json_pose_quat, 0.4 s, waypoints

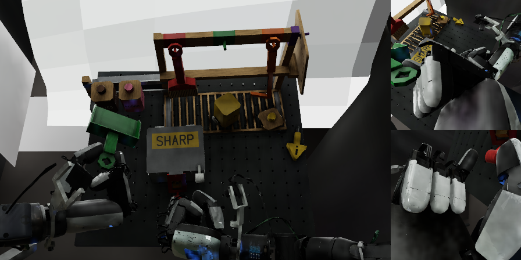R 355 16 79, 51 23 -83, 21 -97 -13, 27, tips 51 106 74, 54 53 78, 28 80 14, 41 79 -2, 54 79 -14. L 402 145 229, 87 -1 -48, -25 -87 -43, 18, tips 39 -95 72, 39 -51 74, 23 -73 15, 37 -72 0, 53 -72 -12. Camera 147 -12 851, 43 0 -90, -4 -100 -2
{"right": {"position": [0.355, 0.016, 0.079], "rotation": [0.094, -0.953, -0.084, -0.275], "gripper": 0.027, "thumb": [0.051, 0.106, 0.074], "index": [0.054, 0.053, 0.078], "middle": [0.028, 0.080, 0.014], "ring": [0.041, 0.079, -0.002], "little": [0.054, 0.079, -0.014]}, "left": {"position": [0.402, 0.145, 0.229], "rotation": [0.126, -0.832, 0.223, -0.492], "gripper": 0.018, "thumb": [0.039, -0.095, 0.072], "index": [0.039, -0.051, 0.074], "middle": [0.023, -0.073, 0.015], "ring": [0.037, -0.072, 0.000], "little": [0.053, -0.072, -0.012]}}

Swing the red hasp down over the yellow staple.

{"right": {"position": [0.344, 0.032, 0.079], "rotation": [0.103, -0.968, -0.082, -0.215], "gripper": 0.033, "thumb": [0.051, 0.105, 0.074], "index": [0.054, 0.054, 0.078]}, "left": {"position": [0.402, 0.145, 0.228], "gripper": 0.000, "index": [0.039, -0.050, 0.075]}}
